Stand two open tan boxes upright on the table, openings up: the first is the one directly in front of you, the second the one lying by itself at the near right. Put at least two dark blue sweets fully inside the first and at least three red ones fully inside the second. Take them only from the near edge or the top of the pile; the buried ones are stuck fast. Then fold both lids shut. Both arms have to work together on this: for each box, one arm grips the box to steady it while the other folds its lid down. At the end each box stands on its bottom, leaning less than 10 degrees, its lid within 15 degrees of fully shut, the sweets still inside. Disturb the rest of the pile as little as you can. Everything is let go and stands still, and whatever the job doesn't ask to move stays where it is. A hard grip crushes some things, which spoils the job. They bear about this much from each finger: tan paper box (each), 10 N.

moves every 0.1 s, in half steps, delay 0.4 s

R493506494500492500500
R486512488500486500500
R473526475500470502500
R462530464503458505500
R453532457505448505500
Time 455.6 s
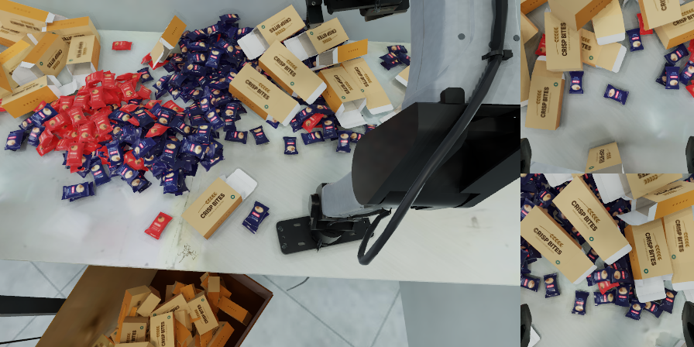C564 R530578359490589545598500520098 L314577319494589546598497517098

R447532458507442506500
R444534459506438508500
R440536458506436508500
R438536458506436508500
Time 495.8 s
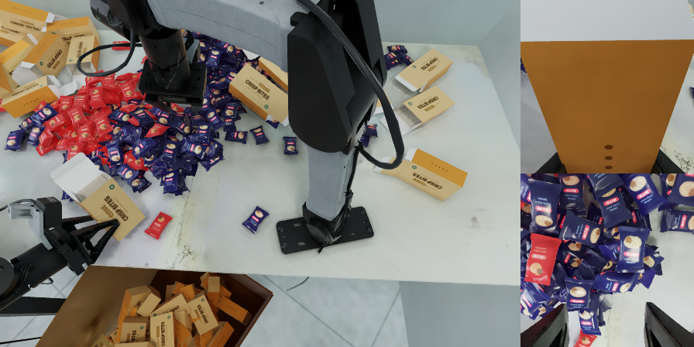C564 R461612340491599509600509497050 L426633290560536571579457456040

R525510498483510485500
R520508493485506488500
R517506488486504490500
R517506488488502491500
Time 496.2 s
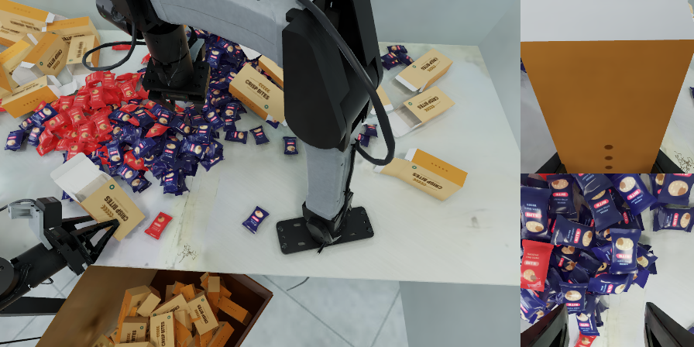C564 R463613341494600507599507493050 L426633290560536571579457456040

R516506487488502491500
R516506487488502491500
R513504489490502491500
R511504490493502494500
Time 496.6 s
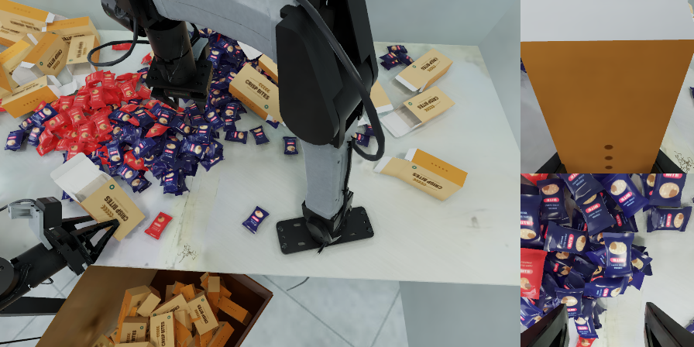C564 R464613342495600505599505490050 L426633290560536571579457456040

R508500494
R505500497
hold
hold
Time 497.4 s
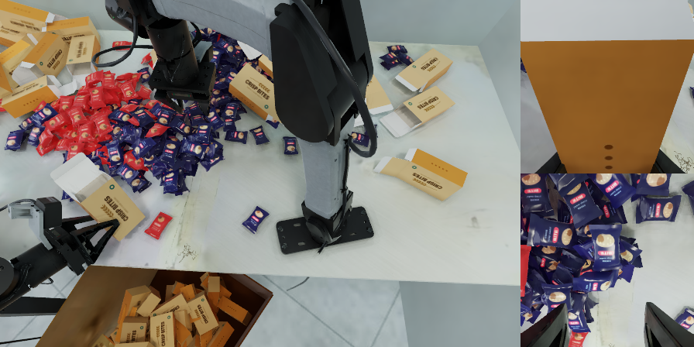C564 R466614340500600500599500489050 L426633290560536571579457456040

R494542532504488483500
R498550532505486481500
R502550523505488487500
R503548521506490493500
R504548516507494498500
R505552512505494497500
R503538511504496499500
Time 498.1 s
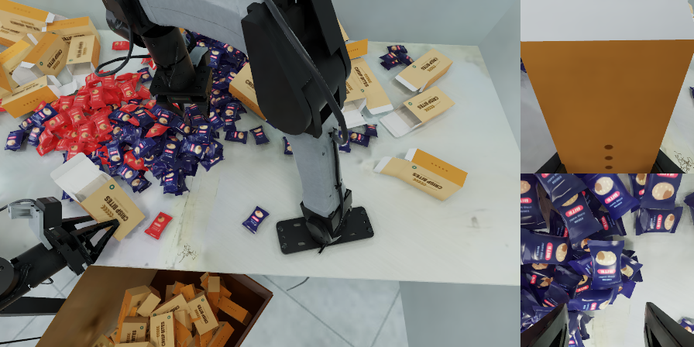C564 R465621343507600498599492492050 L426633290560536571579457456040

R501532511506494500500
R501532511506496500500
R504532507504496499500
R504528507504496499500
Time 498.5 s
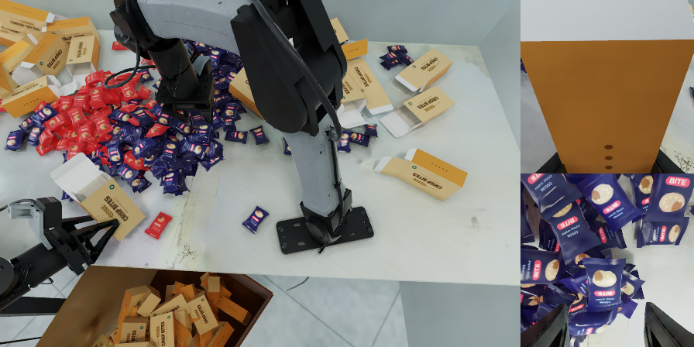C564 R466627344509600499599491493050 L426633290560536571579457456040

R502524509504496499500
R502524507504496499500
R504526507504496499500
R507528506503496497500
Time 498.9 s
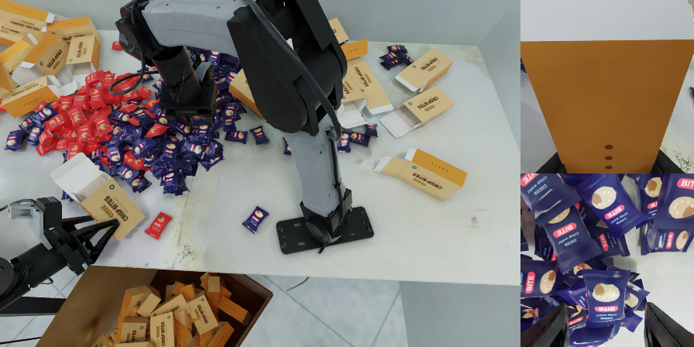C564 R466631344509600500599491493050 L426633290560536571579457456040

R505522505503496497500
R504516507503494497500
R505514505503494497500
R507514504503496497500
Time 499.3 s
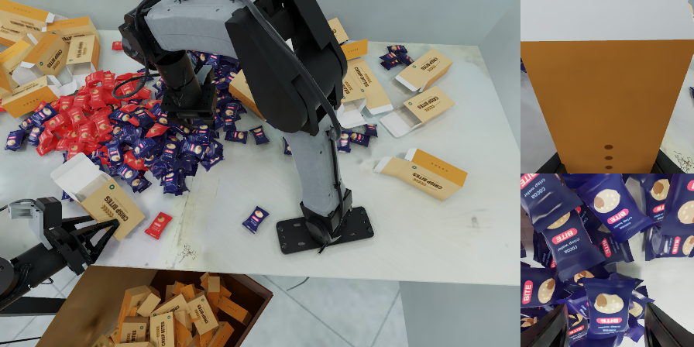C564 R466633344508600500599492493050 L426633290560536571579457456040

R507514504503496497500
R507512504501496496500
R505508503
R503504505
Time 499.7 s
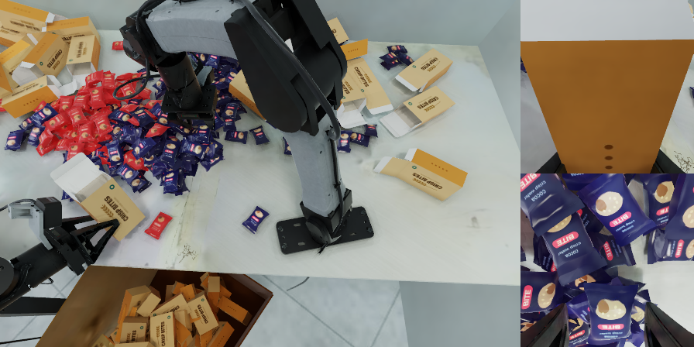C564 R465634345508600501599492493050 L426633290560536571579457456040

R501504502
hold
hold
hold
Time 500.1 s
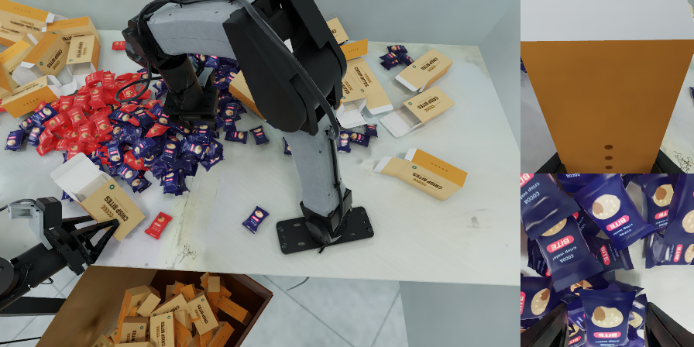C564 R466635345509600501599491494050 L426633290560536571579457456040

hold
hold
R500500498500500500473
R500500498500500500473
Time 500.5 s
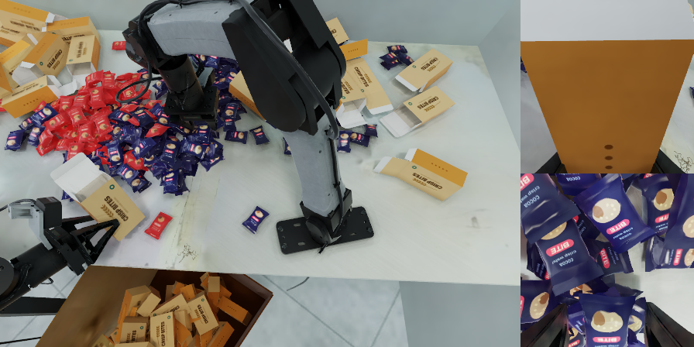C564 R466636345509600502599491495050 L426633290560536571579457456040

R500500498500500500485
R500498500500500500495
R498498500500500500495
R498498500500500500495
R498498500500500500505
